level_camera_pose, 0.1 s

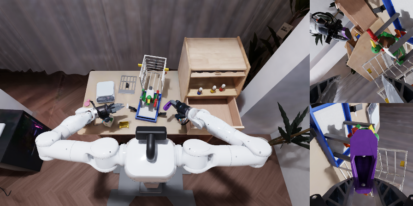R 129 1046 574, -60 47 65, -45 -87 20, 23. L -210 1046 551, 94 4 34, -26 72 64, 57. Camera 1274, 1 88 48, 100 -1 0
R532762393440547565455413520023 L447761388594504534474572564057

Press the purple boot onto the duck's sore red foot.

R517758396435530570459409501000 L461759386590488541488584552058
